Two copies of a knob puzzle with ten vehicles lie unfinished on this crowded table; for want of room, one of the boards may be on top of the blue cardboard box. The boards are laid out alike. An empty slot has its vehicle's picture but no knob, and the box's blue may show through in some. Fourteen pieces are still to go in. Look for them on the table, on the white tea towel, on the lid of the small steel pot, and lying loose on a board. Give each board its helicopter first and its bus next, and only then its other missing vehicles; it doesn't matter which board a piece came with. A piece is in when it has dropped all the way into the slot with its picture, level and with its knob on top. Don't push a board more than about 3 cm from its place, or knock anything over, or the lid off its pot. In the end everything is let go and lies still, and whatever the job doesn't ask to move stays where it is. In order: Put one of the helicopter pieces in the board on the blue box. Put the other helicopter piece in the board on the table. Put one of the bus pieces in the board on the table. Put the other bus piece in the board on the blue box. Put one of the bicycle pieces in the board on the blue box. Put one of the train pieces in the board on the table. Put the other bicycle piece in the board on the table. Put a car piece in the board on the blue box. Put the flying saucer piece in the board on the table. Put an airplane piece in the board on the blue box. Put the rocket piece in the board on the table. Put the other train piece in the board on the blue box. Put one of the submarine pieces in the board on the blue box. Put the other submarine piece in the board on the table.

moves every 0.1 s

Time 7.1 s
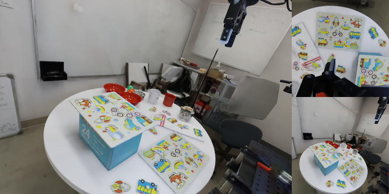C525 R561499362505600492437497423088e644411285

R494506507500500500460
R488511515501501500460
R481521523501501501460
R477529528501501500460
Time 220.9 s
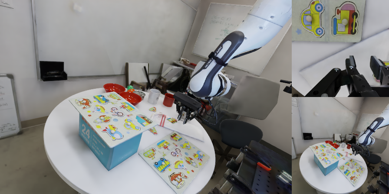C525 R578602417501600504428498569031e602445353

R496506549496504500500
R496509550496504500500
R496512551496504500500
R496515549497503500500
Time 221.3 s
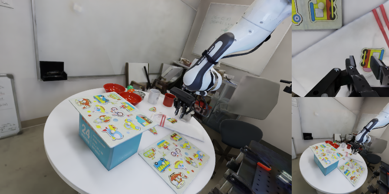C525 R577603430500600503432498573031e602451357

R497522541497503500500
R499527532496503499500
R500529524496503499500
R500527519497503499500
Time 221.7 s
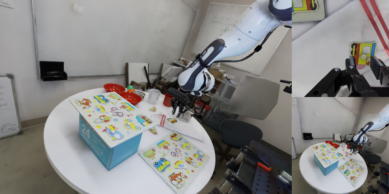C525 R575609438500600502434498575031e602459361

R501520515497503499500
R502516511497503499500
R503513508497503499500
R503511507497503499500
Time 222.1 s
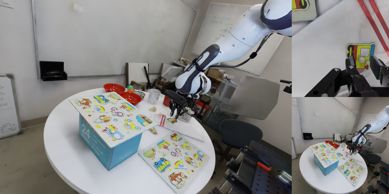C525 R575613440500600502435498576031e601465363

R504511505497504499500
R504512505497504500500
R504512504497504500500
R504510505497503499500
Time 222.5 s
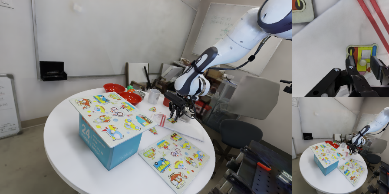C525 R575616440500600501437499578031e601467364

R504507505497502499500
R503504505498502499500
R503502504
R504501503
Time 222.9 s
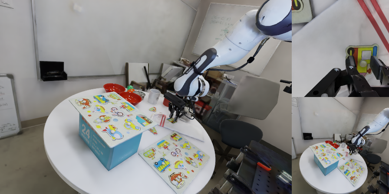C525 R575617441500600501438499579031e601468364

R504501503
R504501503
R503502503
R502502502
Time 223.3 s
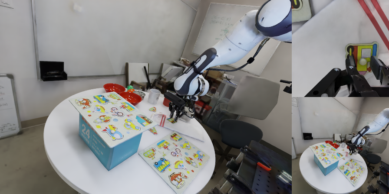C525 R576617441500600500439500579031e601469365

hold
hold
hold
hold
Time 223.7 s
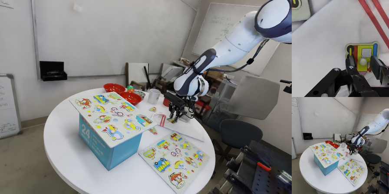C525 R576618442500600499439500579031e601469365

hold
hold
hold
hold
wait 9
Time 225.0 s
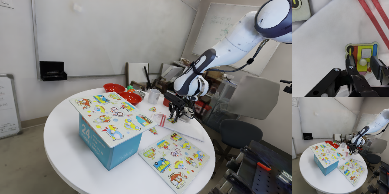C525 R576618441500600500439501579031e601469365

R501499500500500500470
R501499500500500500470
R501499500500500500473
R501499500500500500484
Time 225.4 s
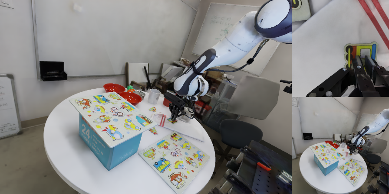C525 R576618441500600500439501579012e601469365

R501499500500500500489
R501499500500500500489
R501499500500500500489
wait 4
R501493499
R501486499
R499473496499496500490
R497461492499493500490
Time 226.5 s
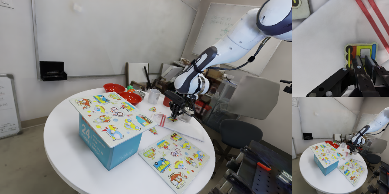C525 R575614443500600500438500579012e601466364

R491452482499486500490
R485447472499481500490
R478448461498477500490
R474451454498475500490
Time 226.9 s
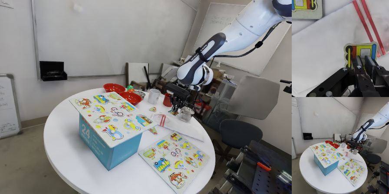C525 R571600438501600501426500567012e602455359

R472456450498473500490
R472460449498473500490
R472463449498472500490
R472465449499472501490
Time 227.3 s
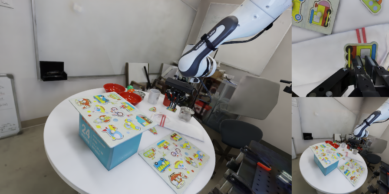C525 R561588425501600500411501546012e601443351

R474468452499474501490
R475470455499475501490
R481476463499479500490
R481477465500480500490
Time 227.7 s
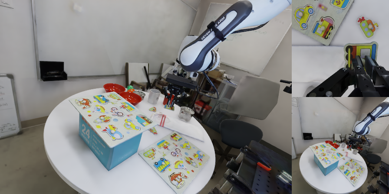C525 R553581413501600499403501525012e602436344

R479478465500480500490
R480481468500481500490
R478480466499481500490
R477479465499480500490
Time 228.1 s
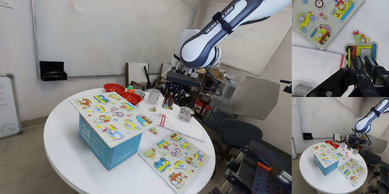C525 R546575404501600500400501508012e602431339

R479481469499481501490
R478480468500480501490
R477480466500479501490
R479482469500481500490
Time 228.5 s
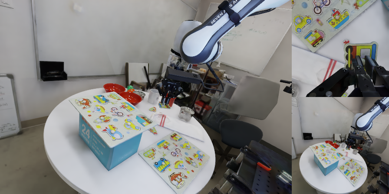C525 R540571395501600499401501490012e602428334

R477482467500481500490
R476482466500480500490
R478485469500481500490
R476486467500481500490
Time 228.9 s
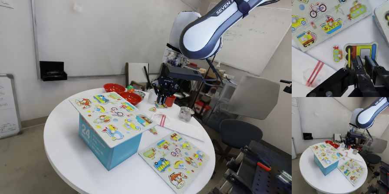C525 R532566385501600500404501473012e602425329

R475486466500480501490
R477488469500481501490
R476492467500480501490
R475496466500480500490
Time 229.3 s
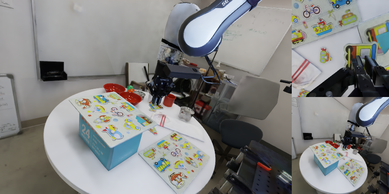C525 R525564376501600500410501456012e601424326

R476498469500481500490
R480507475500483500490
R484513482500485500490
R487518488499487501490
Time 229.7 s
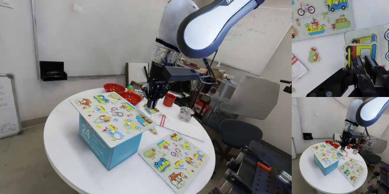C525 R521565368502600500418502443012e600424325

R487520492499488501490
R486520494499490502490
R485518497500491503490
R484516499500492504490
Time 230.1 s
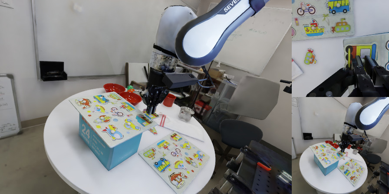C525 R522569365504600500423503437012e598426326

R484515501500492504490
R485514502500493504490
R485514502500493504490
R485512503500494504490
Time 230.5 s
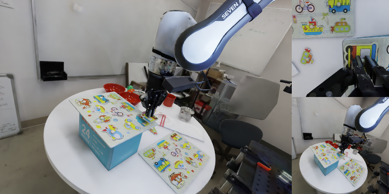C525 R521572365504600500426503433012e597427327

R485510503500495503490
R485507504500496503490
R485506504500497504490
R485505504500497504490
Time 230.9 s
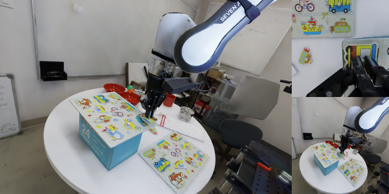C525 R521573365504600500427502432012e596428328

R486505504500498504490
R488505503500498503490
R491504502
R495502501
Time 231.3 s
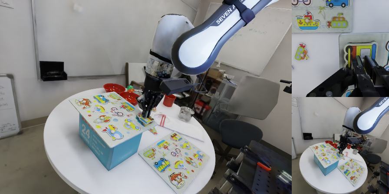C525 R518574366501600500428501430012e595429329

R498500500
hold
R501498499
R501498499
R501498499
R501498499
R501498499
R501498499
R501498499
R501498499
R501498499
R501498499
R501498499
R501499499
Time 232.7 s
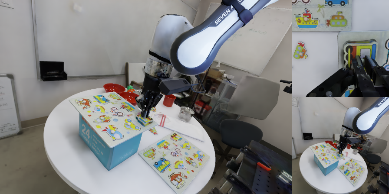C525 R517574366500600500428500430012e595430329

R502499499
R502500499
R502500499
R502503499
R501506499499501499490
R501506499
R500506500
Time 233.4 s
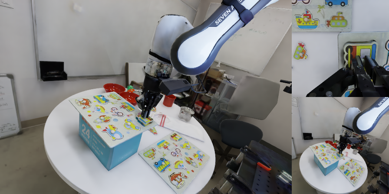C525 R518575366501600500428500430012e594430329

R499506500
R499507500
R499507500
R499507500
R499508500
R499508500
R498508501
R497507502
R496505503
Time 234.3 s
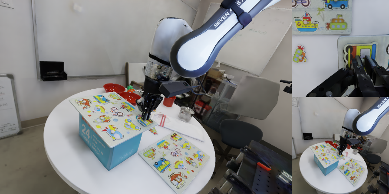C525 R518576365502600499428500430012e594430330

R495504504
R495504504
R496504504
R496504504
R496504504
R496504504
R496504504
R496504504
R496503503
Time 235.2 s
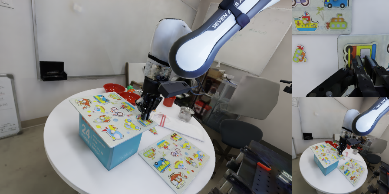C525 R518577365502600499428500431012e593431330

R497502502
R498502501
hold
hold
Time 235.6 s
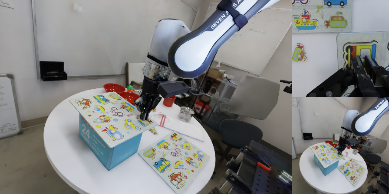C525 R517577366501600499428500431012e593431331

hold
hold
R501501500500500500520
R501501500500500500520
R501501500500500500519
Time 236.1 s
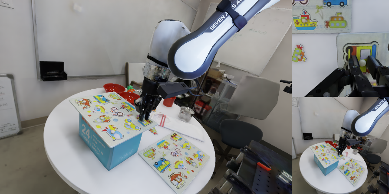C525 R517578366501600499428500431027e593432331

R500499500501500500509
R501498500
R501498500
R501498500
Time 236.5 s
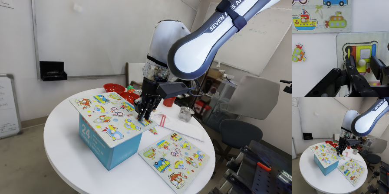C525 R517578366501600499427500431031e593432331

R502498500
R502498500
R502498500
R502498500
R502492500
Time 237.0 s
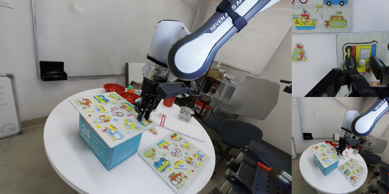C525 R517578366501600500428500431031e593431331

R502485500
R504473505
R507461510
R516467521
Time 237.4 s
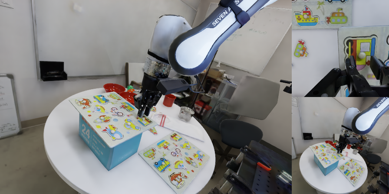C525 R516573368500600502427501431031e594430330

R524477530
R527488532497499499500
R528502533496498499500
R527510533496498499500
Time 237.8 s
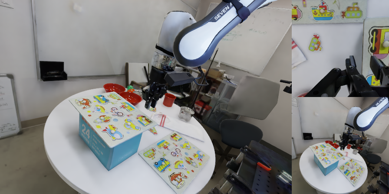C525 R523570380500600503427502431031e598428331

R522515530496498499500
R518521531496498500500
R514525533497498500500
R510525533497498501500
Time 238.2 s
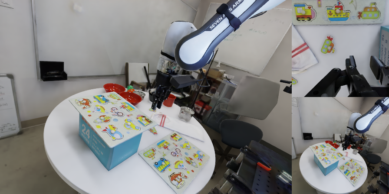C525 R531575389502600502427503431031e599431336

R509529534498498502500
R508532534498498502500
R508533532498498502500
R507537531498498502500
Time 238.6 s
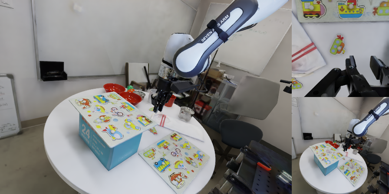C525 R536584397502600501427502431031e598437343

R506540529499498502500
R504540527499497502500
R503544524499497501500
R501546521499497501500
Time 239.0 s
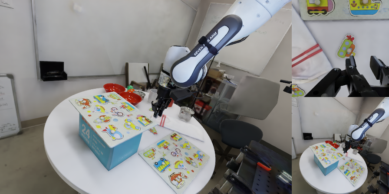C525 R539595403502600500428502431031e596445349

R500545520
R498543516499498502500
R497539513
R496533511
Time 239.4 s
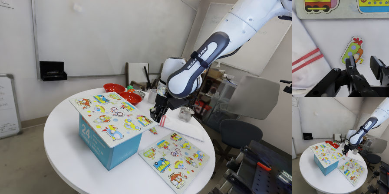C525 R540607406502600500428501431031e593454354

R496527509
R496520509
R496516508
R496513507
